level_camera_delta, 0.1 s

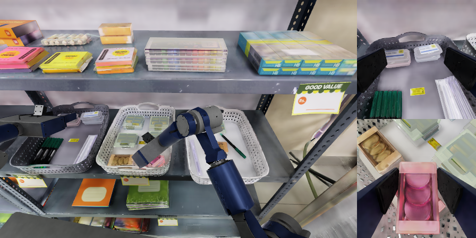R -112 502 376, -42 83 38, 67 0 74, 51. L -447 422 493, 6 47 88, 100 0 -7, 86. Base. Head 10 42. Camera 551, 0 67 75, 100 0 0

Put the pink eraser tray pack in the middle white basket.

R500502500500500500460 L500500500 B500500500 E500499
